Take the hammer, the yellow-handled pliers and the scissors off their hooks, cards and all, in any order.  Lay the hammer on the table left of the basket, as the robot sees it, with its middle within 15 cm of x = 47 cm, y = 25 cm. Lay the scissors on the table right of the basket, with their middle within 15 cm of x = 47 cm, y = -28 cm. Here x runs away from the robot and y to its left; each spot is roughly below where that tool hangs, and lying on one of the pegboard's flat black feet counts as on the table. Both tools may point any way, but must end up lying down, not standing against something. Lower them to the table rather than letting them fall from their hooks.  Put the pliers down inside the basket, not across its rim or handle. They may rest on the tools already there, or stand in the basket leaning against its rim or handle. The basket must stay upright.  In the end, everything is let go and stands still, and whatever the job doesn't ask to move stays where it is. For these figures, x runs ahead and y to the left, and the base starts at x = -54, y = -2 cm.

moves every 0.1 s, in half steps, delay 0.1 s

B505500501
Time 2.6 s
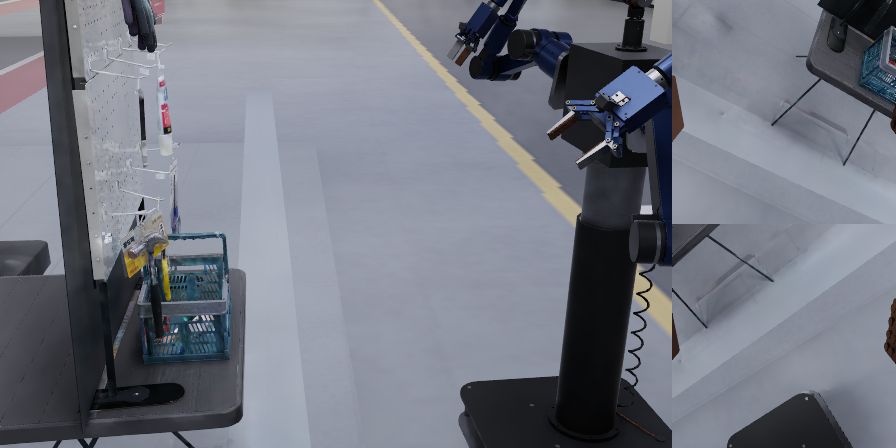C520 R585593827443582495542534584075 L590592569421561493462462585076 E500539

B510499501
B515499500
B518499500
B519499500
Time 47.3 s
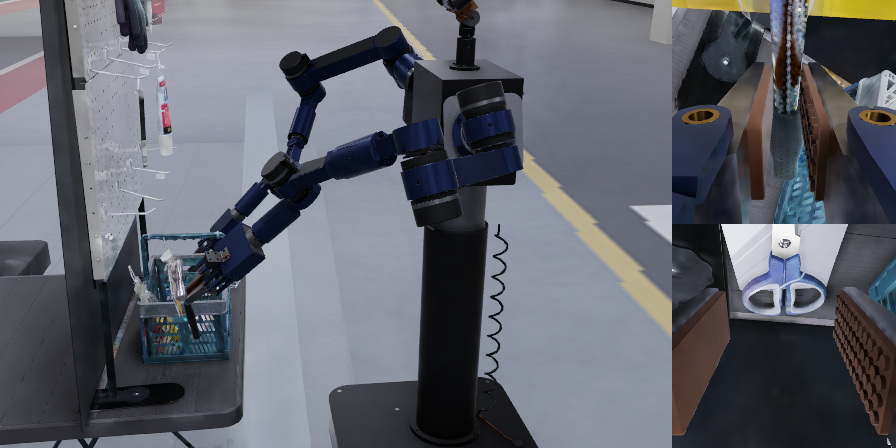C520 R399717739432572485523501403042 L421678613428568509463450578011 E500539

L501522492521474488490
L501522490522472486490
L499522490521472488490
L497522492521474488490
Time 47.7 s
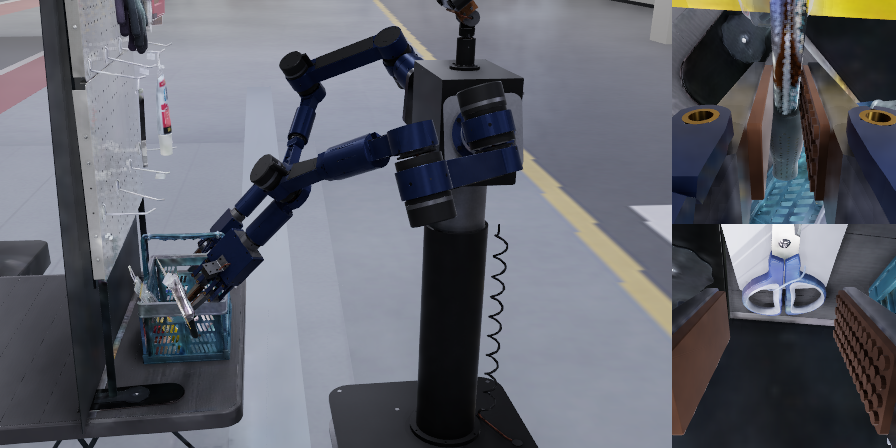C520 R399717739432572485523501403042 L421683611433574506443443559011 E500539

L499524494521474488490
L499526494521472490490
L498526496521472490490
L500526496521472490490
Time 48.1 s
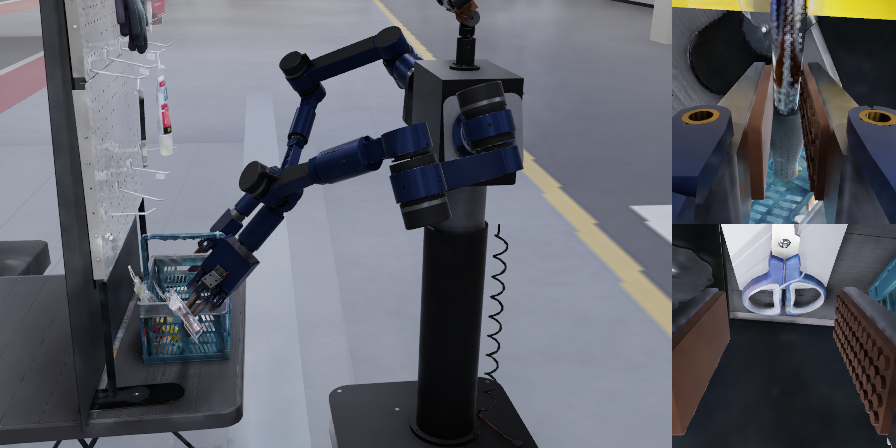C520 R399717739432572485523501403042 L420688609438578505427440534011 E500539

L498526498521472492490
L498528498521472492490
L498528500521472492490
L498528502521470492490
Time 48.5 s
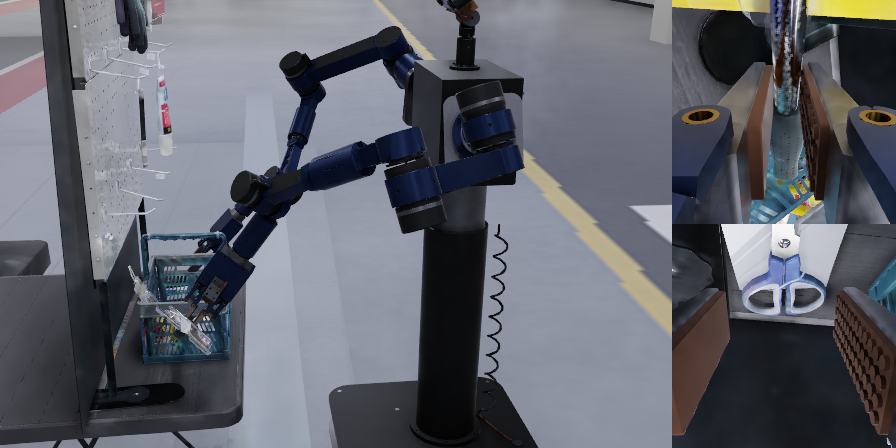C520 R399717739432572485523501403042 L420693608442581505419442507011 E500539

L498528502521470494490
L498528504521472494490
L498528504521472494490
L498528504521472496490
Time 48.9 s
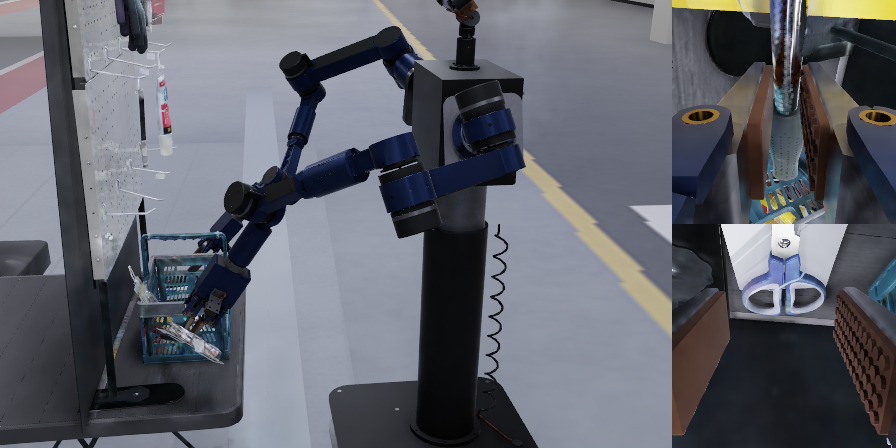C520 R399717739432572485523501403042 L419699609445583505418447479011 E500539

L498528504519474496490
L498528504519474494490
L495528506519472496490
L495528508519474496490
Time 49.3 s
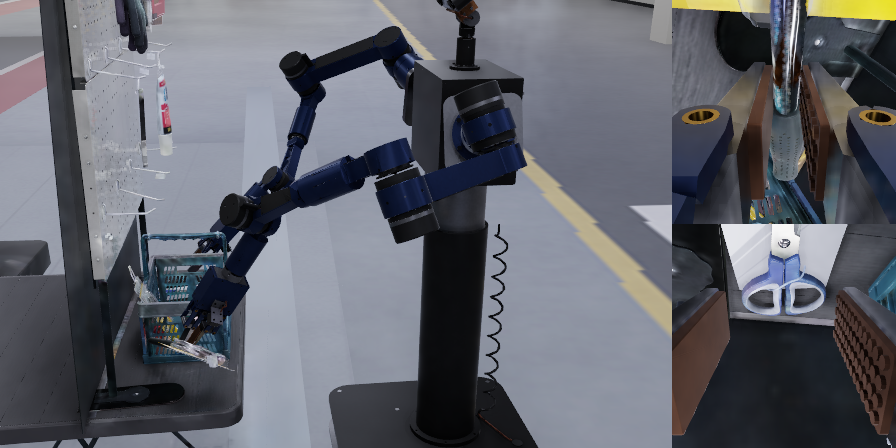C520 R399717739432572485523501403042 L418705610446584507424455453011 E500539

L497528510519476496490
L497526508519474496490
L495526510519476496490
L495526510518476498490
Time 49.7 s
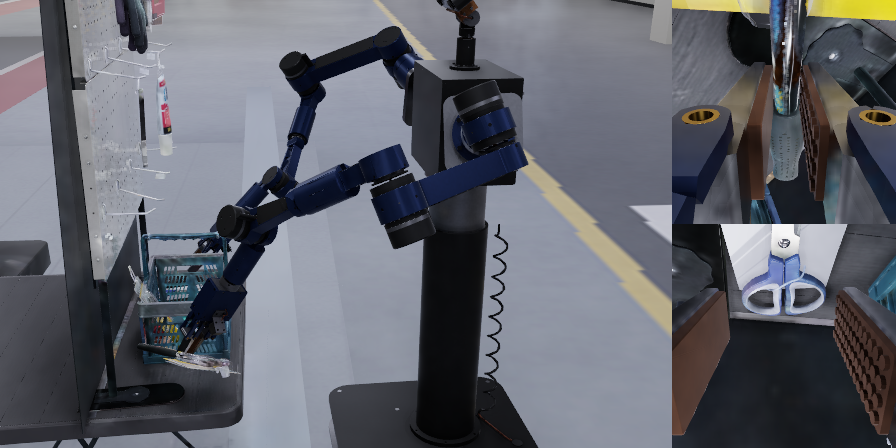C520 R399717739432572485523501403042 L417710611447585508434466433011 E500539

L497528510516476498490
L497528510516476498490
L495526512516476498490
L495524512516478498490
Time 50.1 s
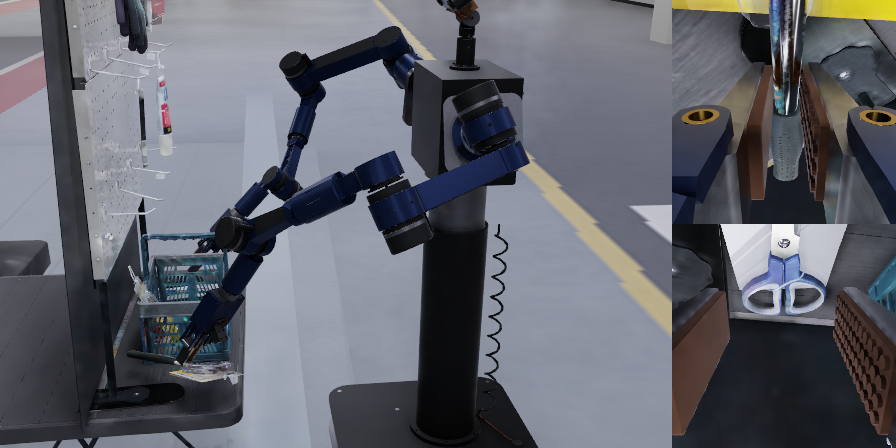C520 R399717739432572485523501403042 L416716614447584510449478417011 E500539

L495524512516478498490
L497516506510486499490
L499514506508490499490
L495516508512484497490
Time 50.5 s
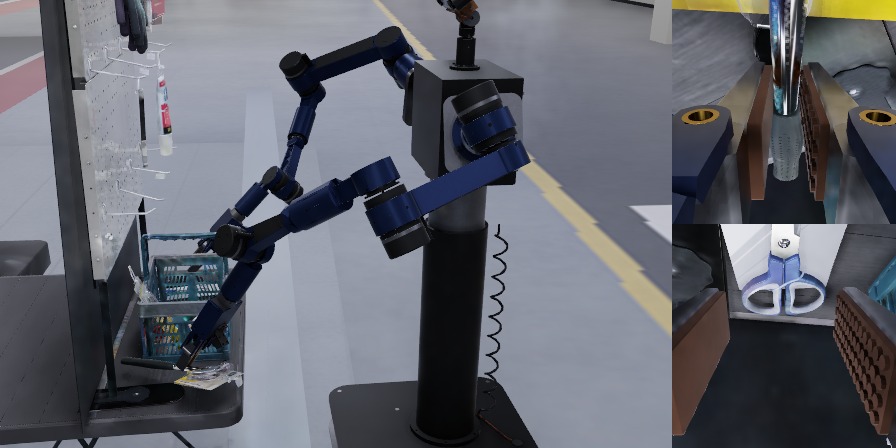C520 R399717739432572485523501403042 L415720616447584511461487409011 E500539

L495516508510486499490
L497516508508488499490
L499514508510486499490
L497514506510488499490
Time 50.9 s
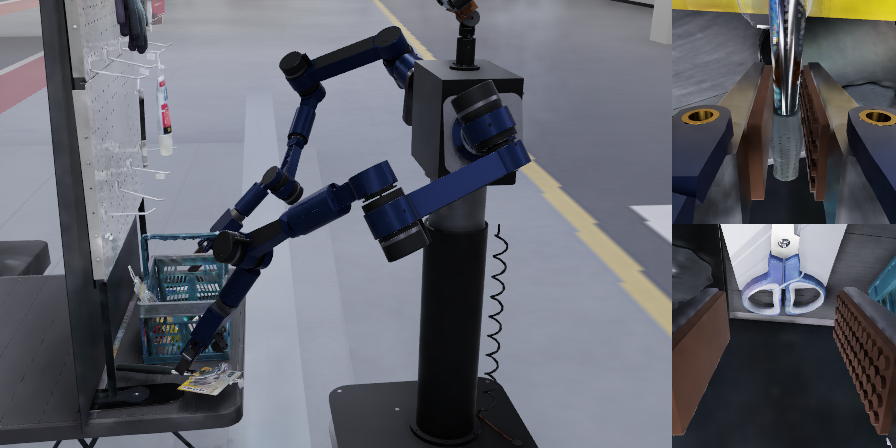C520 R399717739432572485523501403042 L414723617446584512471495404011 E500539

L498512504506490499490
L500510504506490499490
L499510506506492499490
L498510504506492499490
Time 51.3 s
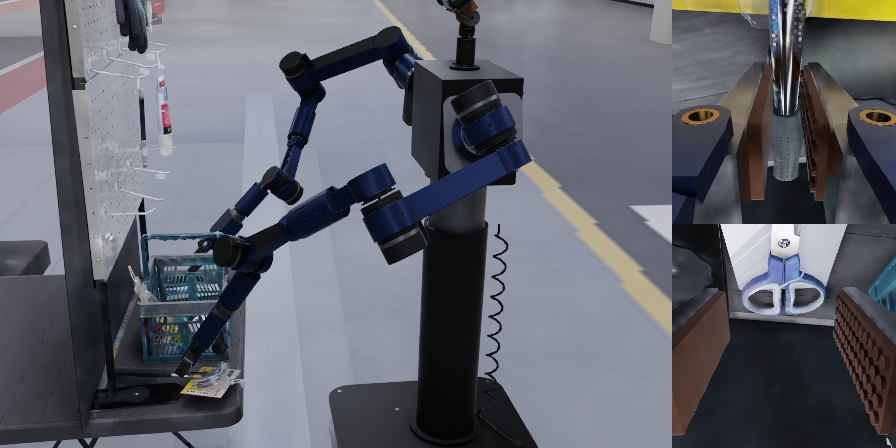C520 R399717739432572485523501403042 L413725618446583512479501402011 E500539

L498508504506494501490
L500508504504494500490
L500508504504494498490
L500506504504496498490
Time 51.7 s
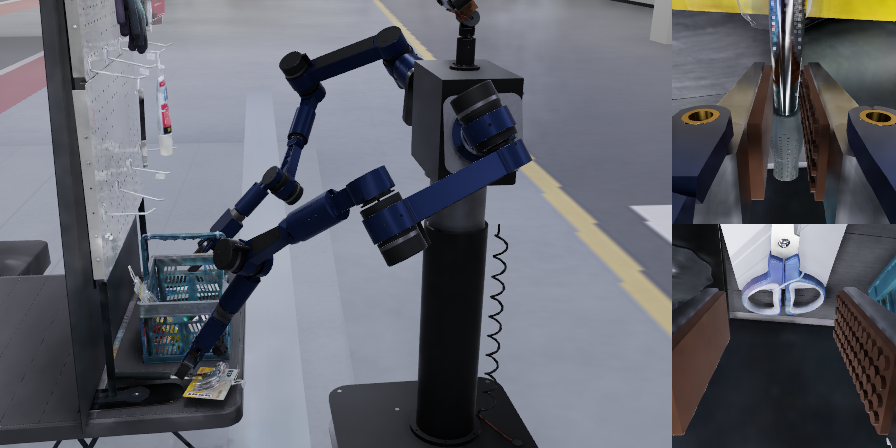C520 R399717739432572485523501403042 L413727619446583513484505401011 E500539

L500506502502496500490
L500506502502494500490
L500506502504496500490
L498504502504496500490
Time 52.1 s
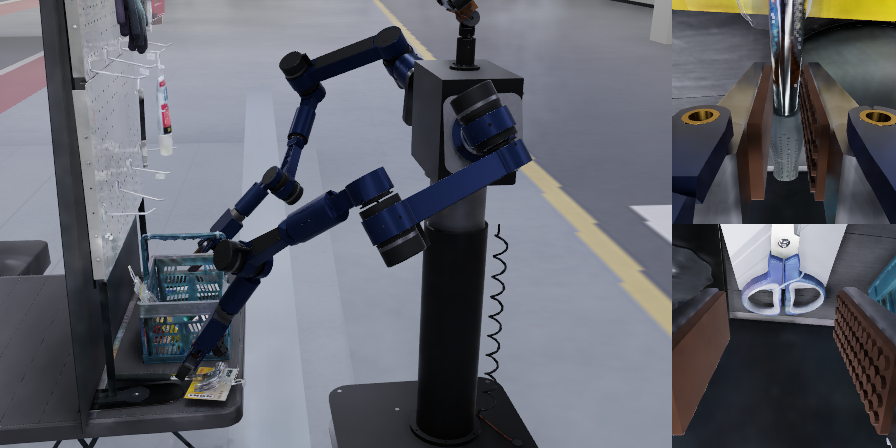C520 R399717739432572485523501403042 L413728620445583513488507401011 E500539

L500506502
L500506502502496498490
L500504502
L498504502504496500490
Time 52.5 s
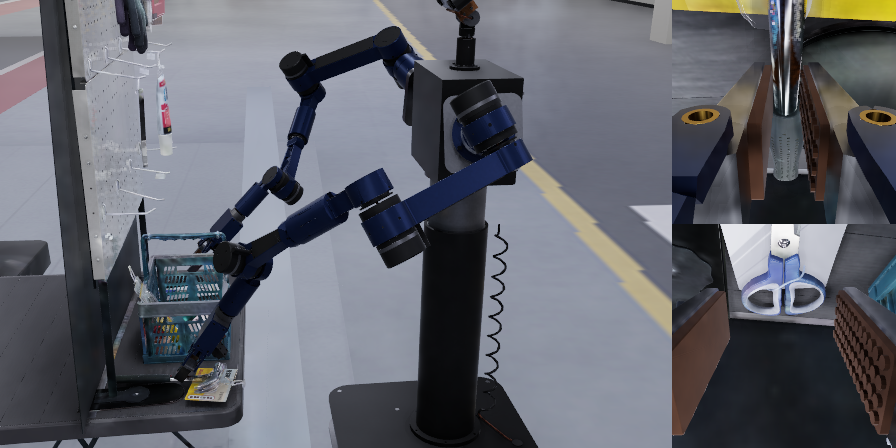C520 R399717739432572485523501403042 L412729619445583513490509401011 E500539

L498506502504496500490
L500506502502496500490
L500504504502496498490
L500504502502498498490
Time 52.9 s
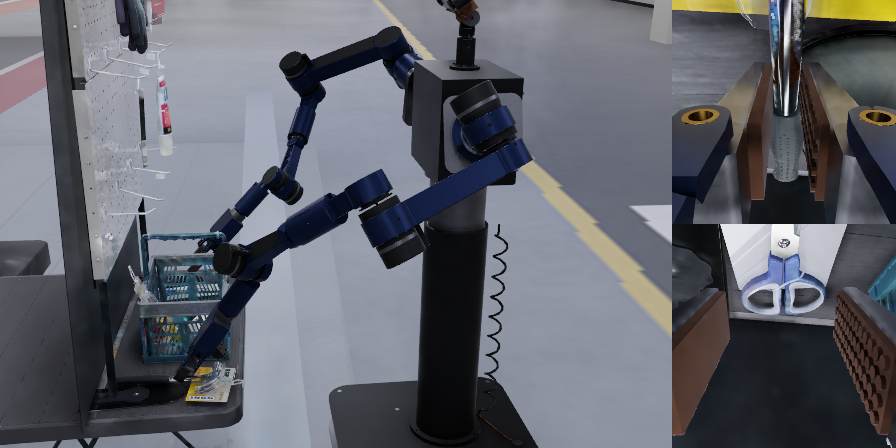C520 R399717739432572485523501403042 L412729620445582513494511401011 E500539

hold
hold
hold
hold
L500500500500500500534
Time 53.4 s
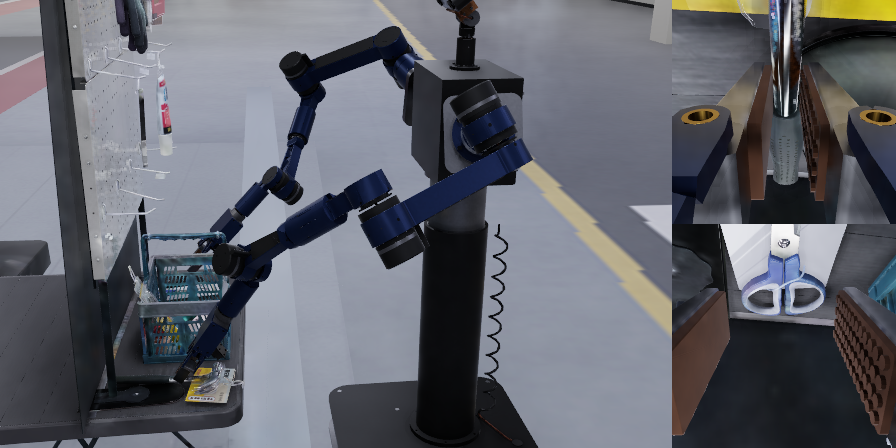C520 R399717739432572485523501403042 L412730620445582513494512401011 E500539

L500500500500500500534
L500502500500500500527
L500502500500500500508
hold
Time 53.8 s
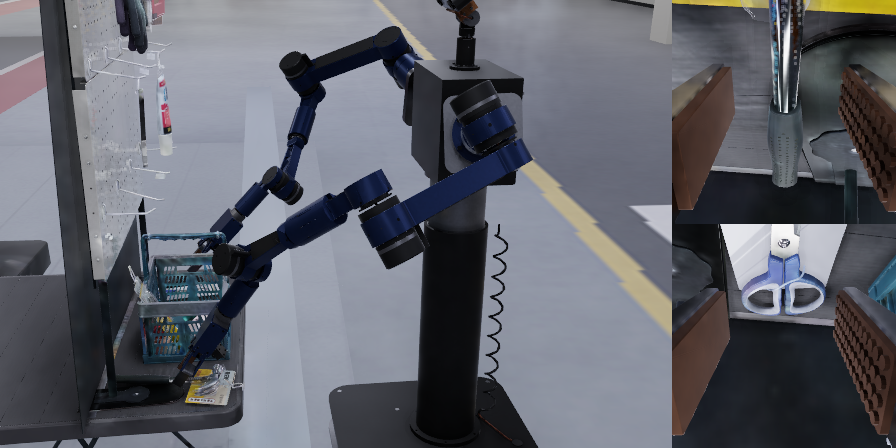C520 R399717739432572485523501403042 L412729620445582513494512401043 E500539

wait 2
L506490499
L512480497
L515478495
L515476495
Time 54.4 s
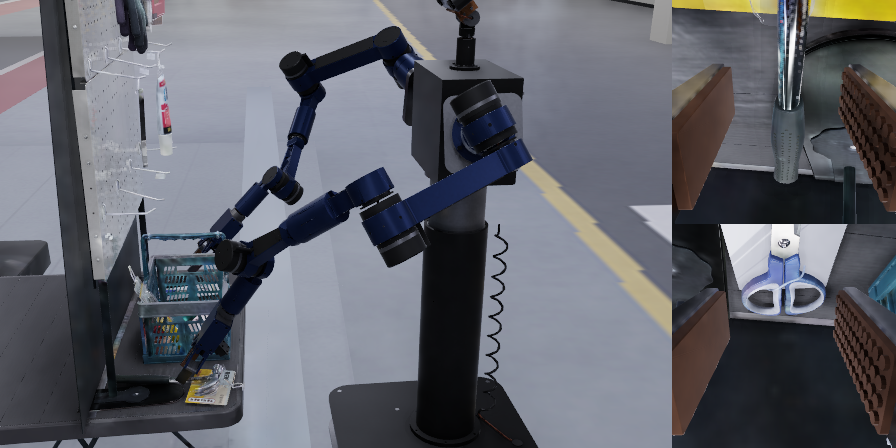C520 R399717739432572485523501403042 L414727620445583513495513401043 E500539

L513476495
L513476495
L513478495
L506486497
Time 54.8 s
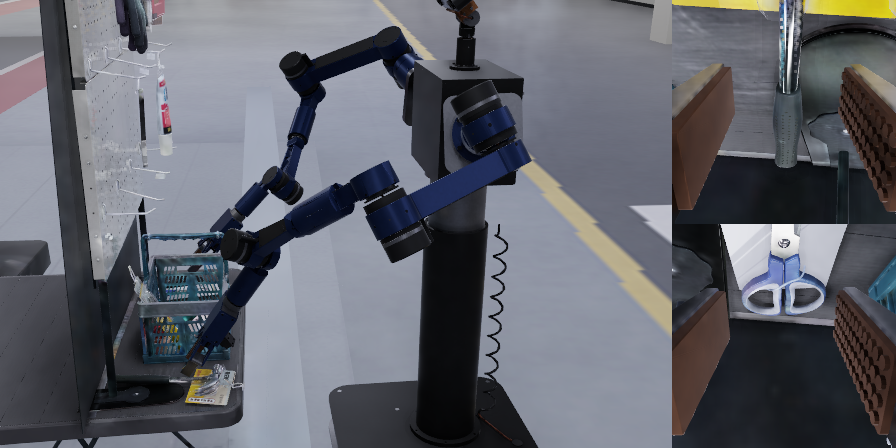C520 R399717739432572485523501403042 L417722619445583513495513401043 E500539

L506486497
L512480497
L515478495
L513476495
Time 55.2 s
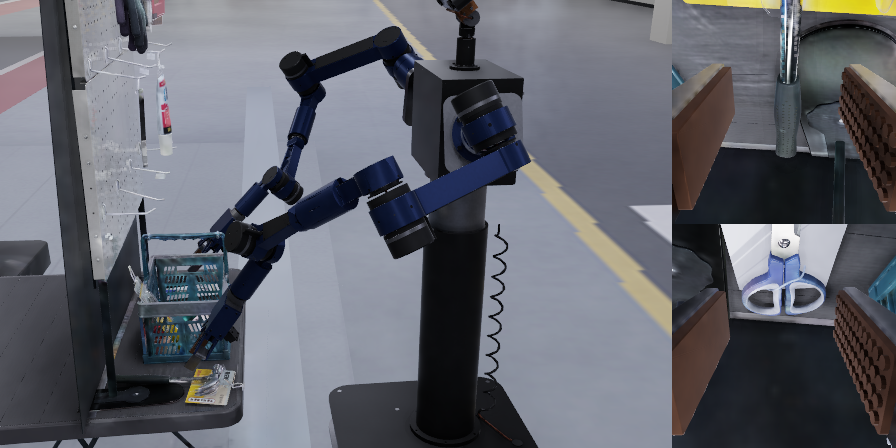C520 R399717739432572485523501403042 L419718619445583513495513401043 E500539

L513476495
L508484497
L502494498
hold
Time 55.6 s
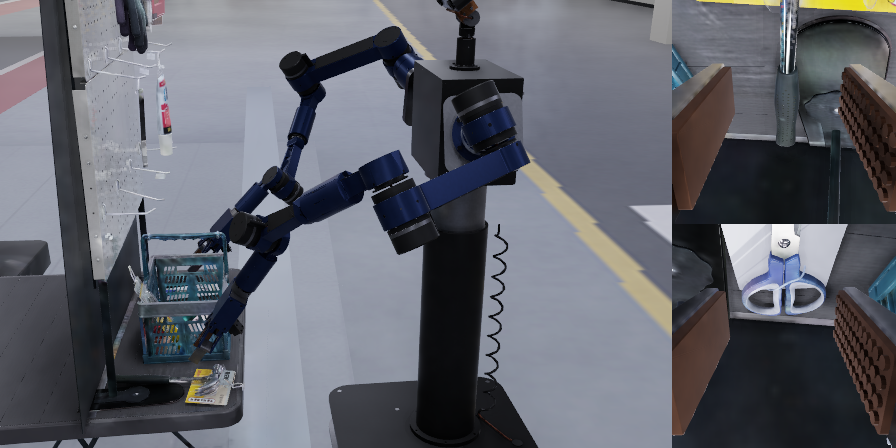C520 R399717739432572485523501403042 L422714618445583513495512401043 E500539

hold
hold
hold
hold
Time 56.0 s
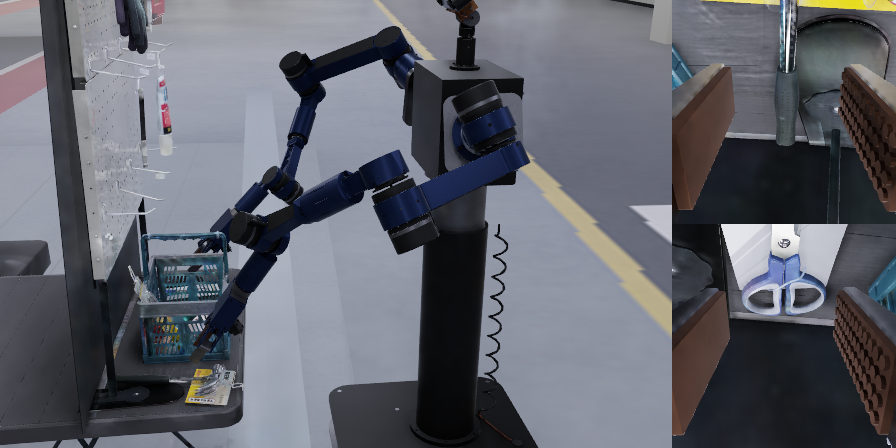C520 R399717739432572485523501403042 L422714618445583513495512401043 E500539

hold
hold
hold
hold
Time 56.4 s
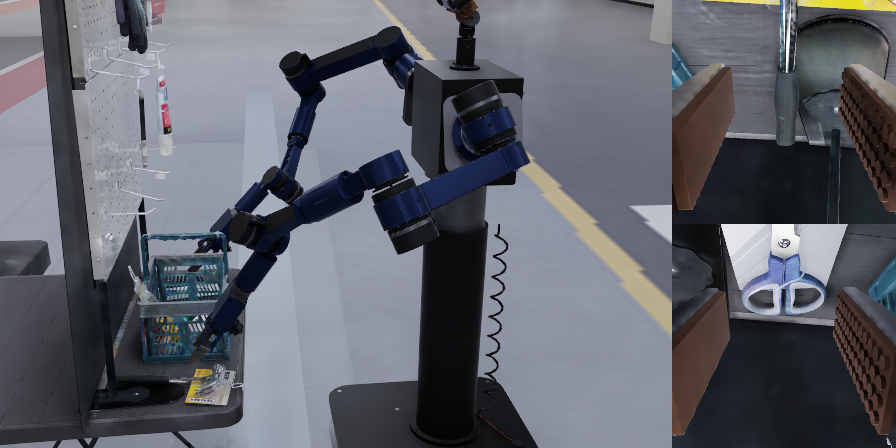C520 R399717739432572485523501403042 L422714618445583513495512401043 E500539

hold
hold
hold
hold
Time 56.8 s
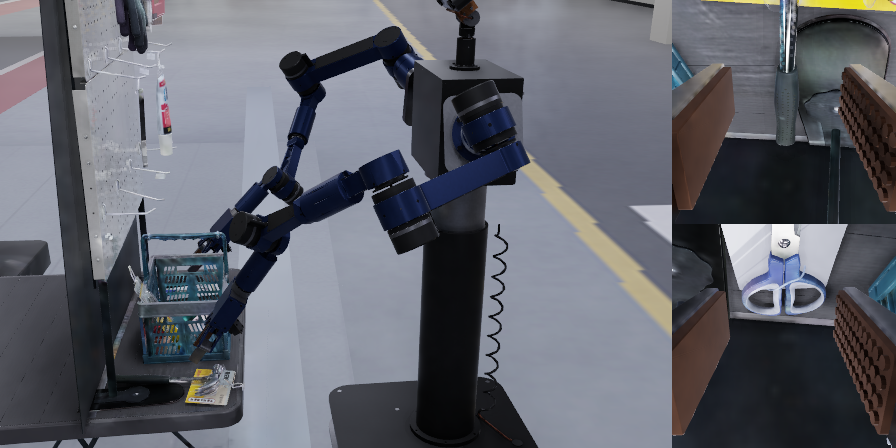C520 R399717739432572485523501403042 L422714618445583513495512401043 E500539

done
